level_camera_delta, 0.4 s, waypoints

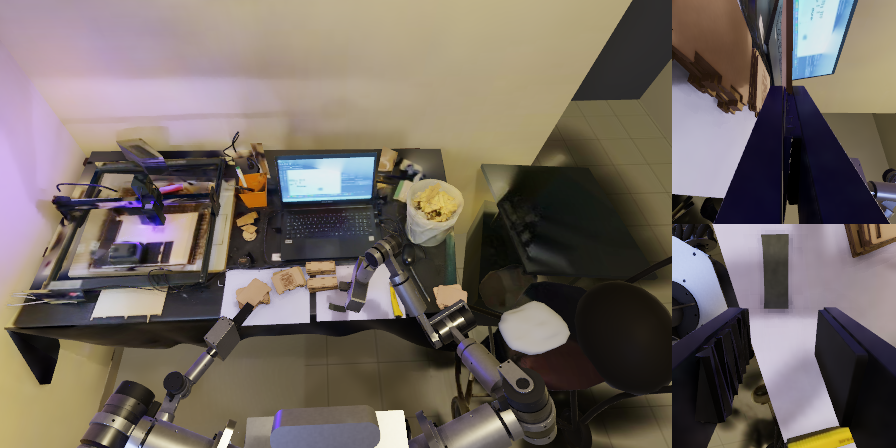R 58 1180 508, -16 99 3, 21 0 98, 37. L -273 1196 482, 52 7 85, 5 -100 5, 0. Camera 1263, 1 83 56, 100 -1 0

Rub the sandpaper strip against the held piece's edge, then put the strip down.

R500500500500500500499 L499525499502488498500
